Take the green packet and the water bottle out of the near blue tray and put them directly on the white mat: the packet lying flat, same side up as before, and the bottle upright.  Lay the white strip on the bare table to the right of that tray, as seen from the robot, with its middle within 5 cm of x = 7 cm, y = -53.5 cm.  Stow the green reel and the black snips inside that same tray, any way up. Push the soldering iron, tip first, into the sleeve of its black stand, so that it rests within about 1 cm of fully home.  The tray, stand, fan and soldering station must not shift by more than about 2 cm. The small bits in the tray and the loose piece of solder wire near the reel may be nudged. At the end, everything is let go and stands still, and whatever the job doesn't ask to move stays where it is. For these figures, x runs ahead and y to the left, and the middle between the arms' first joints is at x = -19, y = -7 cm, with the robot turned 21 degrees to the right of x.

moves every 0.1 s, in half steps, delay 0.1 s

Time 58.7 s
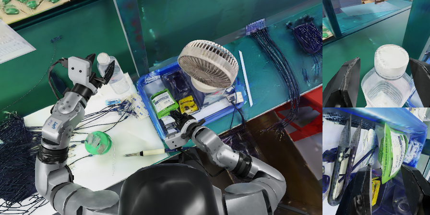C575 R508667285451569553453428551033e569636235 L458625321534523591594498466057e428627236

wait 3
R496506507 L495494488
R492514514 L490492476
R485530525 L482484447
R482540528 L477478427501504498500
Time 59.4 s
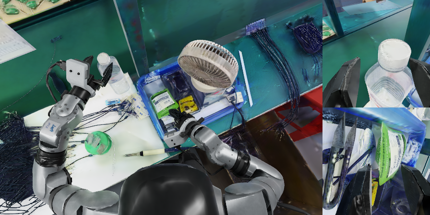C575 R507668287451568554453427550033e568637237 L456626318532524591594499467057e427627232

R483538524 L465488403498510501500
R487532517 L457494393497514503500
R492516508498500499489 L446504381496516505500
R495506505498500499489 L440504380498516508500
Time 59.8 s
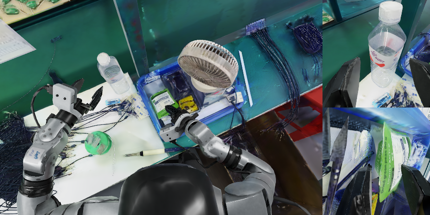C575 R504673292451568554453427550031e564639240 L448630300537532587593497462057e425624215

R498500501498500499483 L435512376493514510510
R497498503498500501488 L435518374488514513510
R499500502498500501488 L436526370484512514514
R500500500498500499492 L433532369482508514509
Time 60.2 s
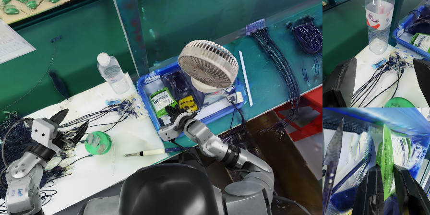C575 R503673292451568554453427549012e564639241 L438635277543540581589497454068e430621196

R502500501498500499489 L443528391484506512510
R502500501498500499492 L454524412487504511506
R500500500498500499493 L473514449492502506500
R502500501498500499493 L485508473
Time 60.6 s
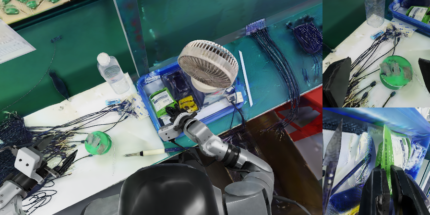C575 R503673292450568554453427549007e564639241 L430639260543550575587499451079e436619187

R502494501498500499494 L495502488
R502486501 L496502491
R500462500 L496504493
R498440501 L496504493
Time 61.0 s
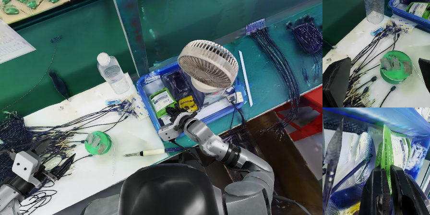C575 R503672292451570552452428550006e564639241 L429640259543551575587500450079e437618186

R497438503 L497502495
R498448501 L497502495
R499470502
R501484502
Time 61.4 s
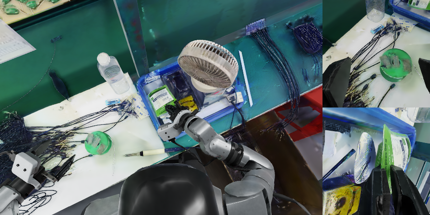C575 R502663292450570552452428550006e564638243 L428640258542552575587499451079e437618186

R503494505
R503494505
R503496505
R501496504
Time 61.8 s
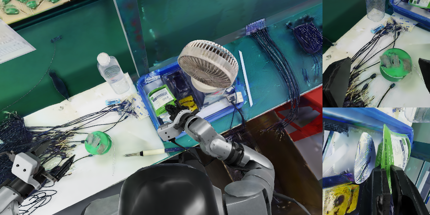C575 R502662292450570552452428551006e564638243 L428640258542552575587499451079e437618186

R501496504
R499498502
R499498502
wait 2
R490498491500490500494
R480498484500480500494
R457498461500458500494
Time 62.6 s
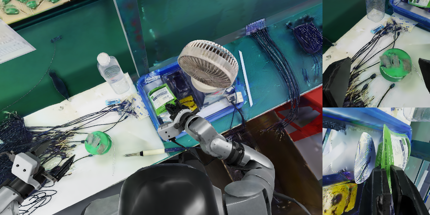C575 R502661292450569552451428549006e564637244 L428640258542551575587499451079e437618186

R438498445498440499494
R429500433497428497494
R427504428495426496494
R432508425495426496494
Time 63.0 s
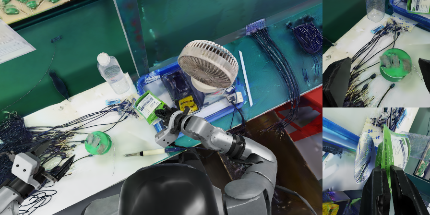C575 R492659285435568534438427528006e564634250 L428640258542551575587499451079e437618186

R434510424493426496494
R450524426490430497494
R465538430488434497494
R484554444488450497494 L501536490501508496500
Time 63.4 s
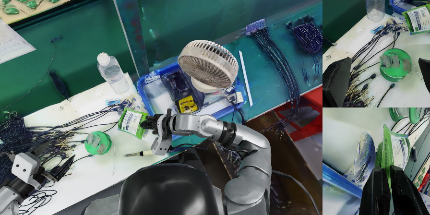C575 R481660274428570504430428499006e559631258 L428640258542551575587499451079e437619186

R493558459488462497494 L502572478502514494500
R499554475492480500494 L513620468505516495500
R503550490496492499494 L527644462507514498500
R501534496 L532632467505512497500
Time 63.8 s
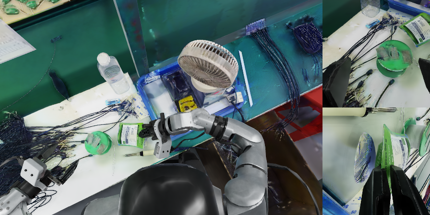C575 R480669268430570486431429488006e555631261 L429652254548546575585498447079e440625187

R501524496 L531608471502512501500
R499512498498500499520 L519562483499510502500e503514511
R499506496496500499520 L513530489499506502500e495500503
R501504496496500499515 L509508498499506502500
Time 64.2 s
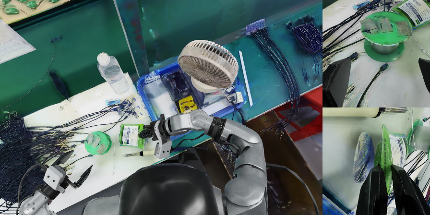C575 R480673268430570486431429488016e554632260 L433669250552544574582498443079e445634190

R501504496 L505500504
R501502496 L503500503
L503498505
L503498503
